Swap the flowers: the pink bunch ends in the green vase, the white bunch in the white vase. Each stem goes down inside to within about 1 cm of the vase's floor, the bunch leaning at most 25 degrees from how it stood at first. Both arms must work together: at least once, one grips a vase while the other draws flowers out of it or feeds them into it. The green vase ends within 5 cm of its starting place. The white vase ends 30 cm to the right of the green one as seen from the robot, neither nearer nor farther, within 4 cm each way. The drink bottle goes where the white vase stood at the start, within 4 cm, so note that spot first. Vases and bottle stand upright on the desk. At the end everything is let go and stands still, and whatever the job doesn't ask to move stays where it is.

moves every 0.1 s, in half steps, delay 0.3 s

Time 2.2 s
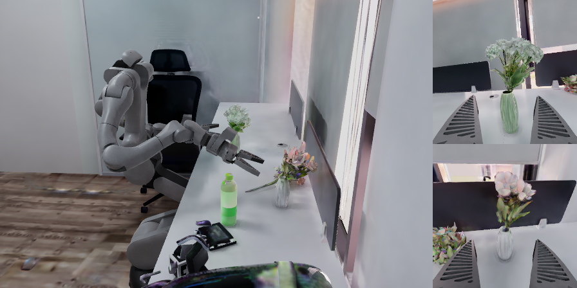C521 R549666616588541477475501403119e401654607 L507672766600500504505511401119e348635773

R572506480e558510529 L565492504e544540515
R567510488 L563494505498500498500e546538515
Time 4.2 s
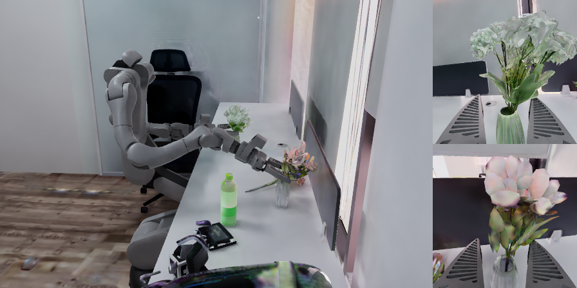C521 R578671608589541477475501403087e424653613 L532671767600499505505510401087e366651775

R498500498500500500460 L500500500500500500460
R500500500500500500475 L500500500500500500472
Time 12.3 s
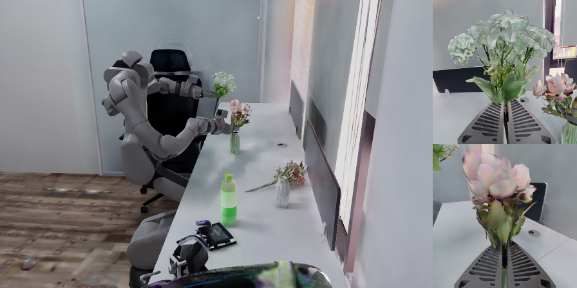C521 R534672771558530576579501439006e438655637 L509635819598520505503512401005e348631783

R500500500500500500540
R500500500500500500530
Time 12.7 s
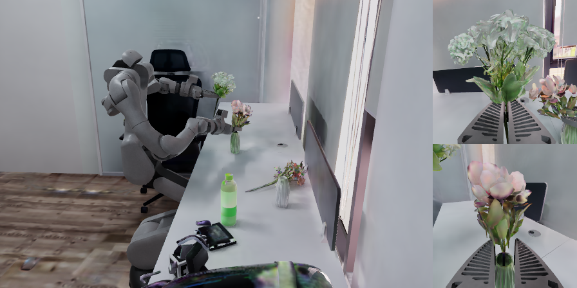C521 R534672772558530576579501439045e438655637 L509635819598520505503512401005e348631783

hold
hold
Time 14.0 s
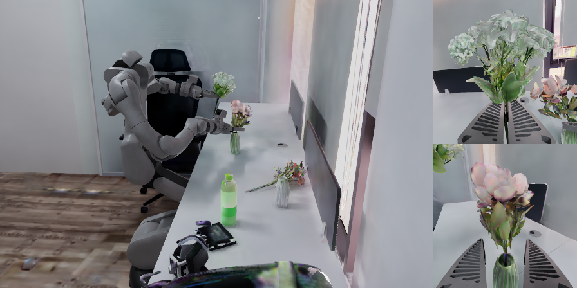C521 R532671770558529576579501439091e437655635 L509635819598520505503512401005e348631783

R483504375498516500500
R503516369500522500500e421496429
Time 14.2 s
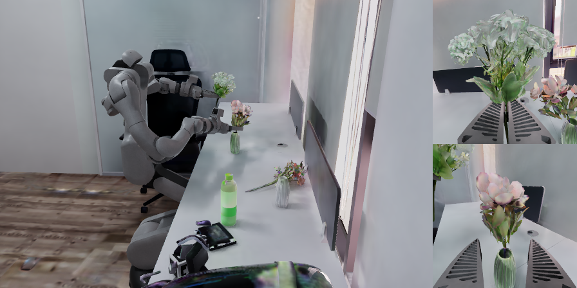C521 R527667763558529576579501439099e433655628 L509635819598520505503512401005e348631783

R515522369500526500500e419494441
R515530371500526500500
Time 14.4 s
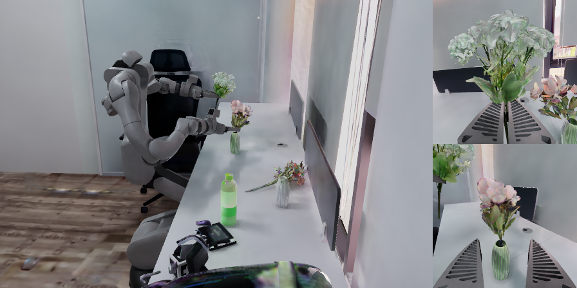C521 R524666752561528574577500436099e428654619 L509635819598520505503512401005e348631783

R517526373500526500500
R519524371500526500500
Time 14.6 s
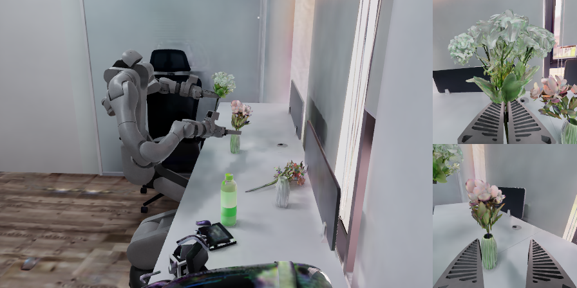C521 R525666739567528569571500430099e420654612 L509635819598520505503512401005e348631783

R519522371500526500500
R517524371500526500500
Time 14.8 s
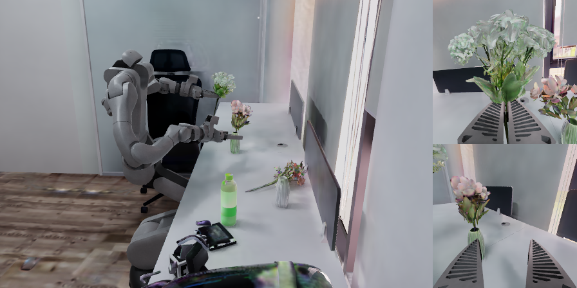C521 R527669726573527562565500424099e413652607 L509635819598520505503512401005e348631783

R517524373502526500500e442476471
R517524373502526500500e445478476
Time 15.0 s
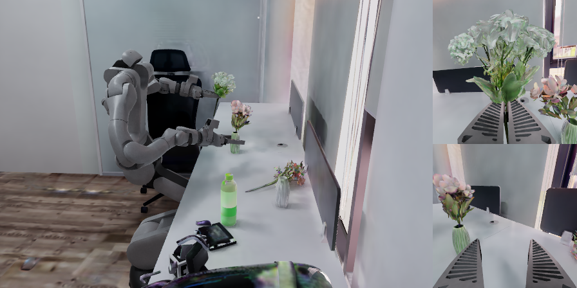C521 R530670713579526555557499418099e408650602 L509635819598520505503512401005e348631783

R515532371500526500500
R517528371500526500500
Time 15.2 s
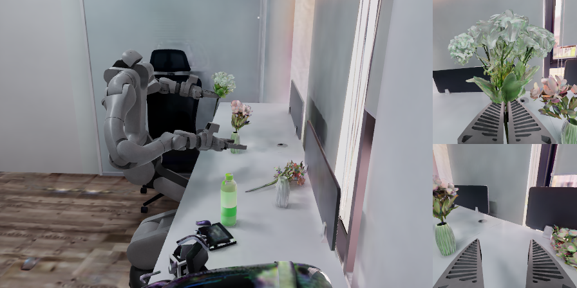C521 R532671700584525548550499413099e402647598 L509635819598520505503512401005e348631783

R519526371500526500500
R519524371500526500500
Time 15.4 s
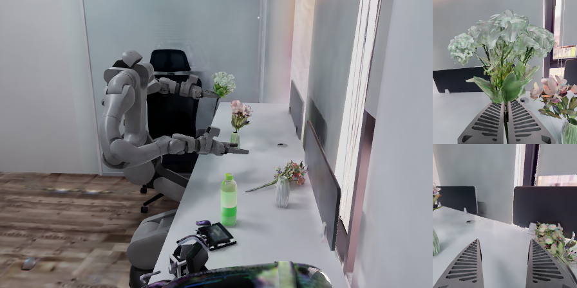C521 R535673688588524540542500409099e397645596 L509635819598520505503512401005e348631783

R521522369500528500500
R521522369500528500500e474496499
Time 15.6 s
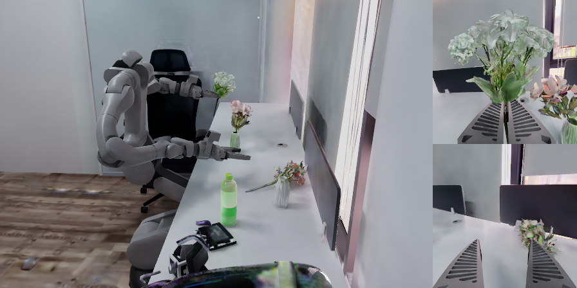C521 R537675675592523532533499406099e394642593 L509635819598520505503512401005e348631783

R519522371502526500500e474500505
R514530376502526500500
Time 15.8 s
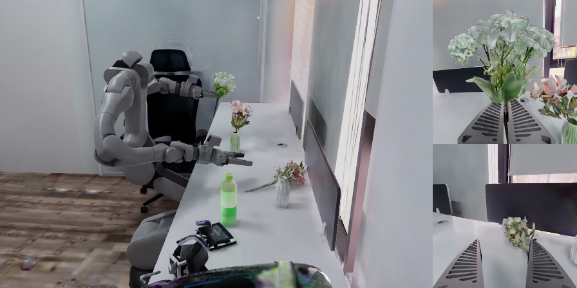C521 R539677662594523523524499403099e392640592 L509635819598520505503512401005e348631783

R518526375502526500500
R520518377502526500500
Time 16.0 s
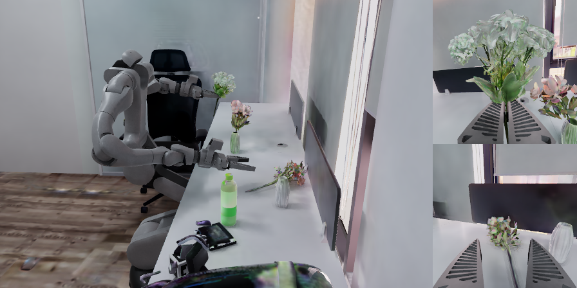C521 R542678649597522514515499401099e390639591 L509635819598520505503512401005e348631783

R520516381502524498500
R515512408502520498500
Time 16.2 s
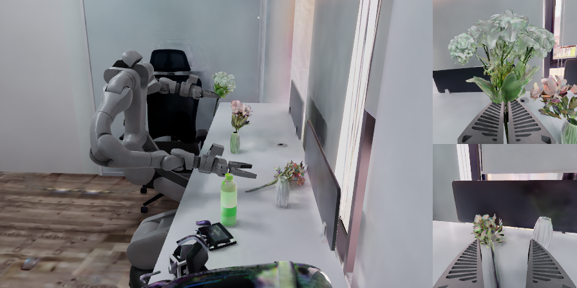C521 R543681636597522506506500400099e388639592 L509635819598520505503512401005e348631783

R512510430502516500500
R508502463502508500500
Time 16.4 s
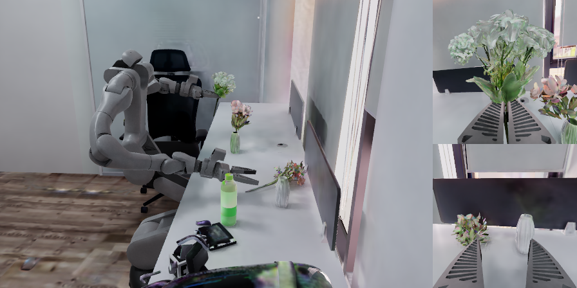C521 R545682624598521498498500400099e388640592 L509635819598520505503512401005e348631783

R504496483
R503494494e497506506
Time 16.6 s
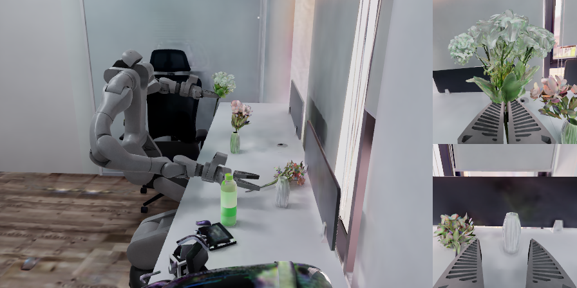C521 R547684616597521492492500400099e388641593 L509635819598520505503512401005e348631783

R504496496e497506506
R498504498
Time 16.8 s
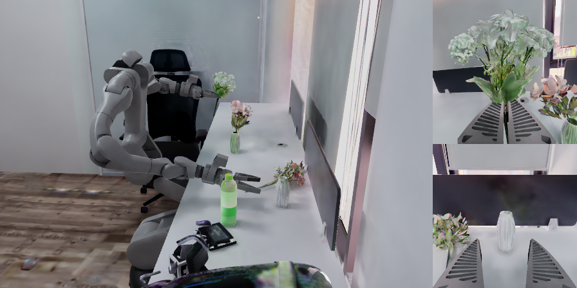C521 R547685613597521490490501401099e388641593 L509635819598520505503512401005e348631783

R500502498
hold
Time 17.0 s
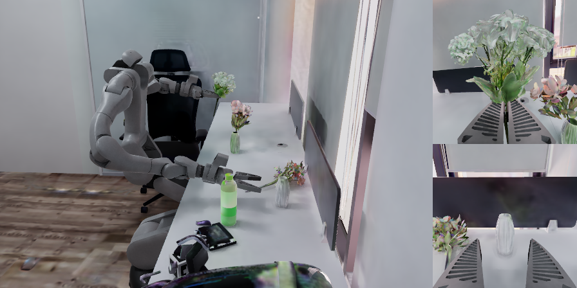C521 R547683613597520490489501401099e388641593 L509635819598520505503512401005e348631783

hold
R518504496500500500491
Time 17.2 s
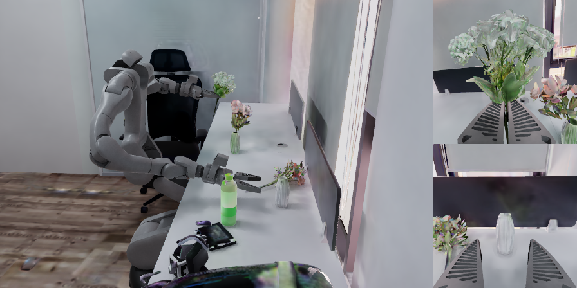C521 R547684613597520490489501401099e388641594 L509635819598520505503512401005e348631783

R536506494498500500491
R556506494
R570504494
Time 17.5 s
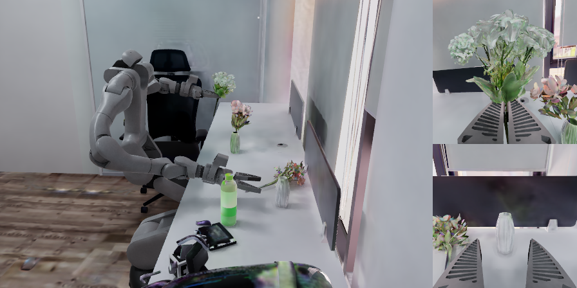C521 R548684613597521490489501401097e388642594 L509635819598520505503512401005e348631783

R572500492
R570498492
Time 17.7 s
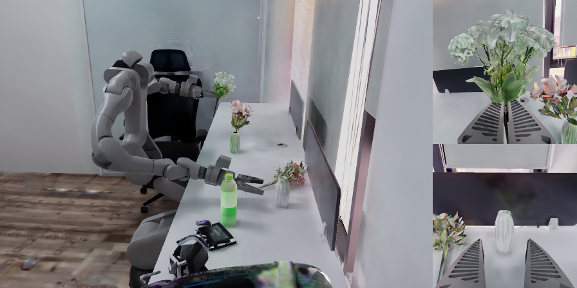C521 R551687612597521489489500401090e391644595 L509635819598520505503512401005e348631783

R566500494
R564500495
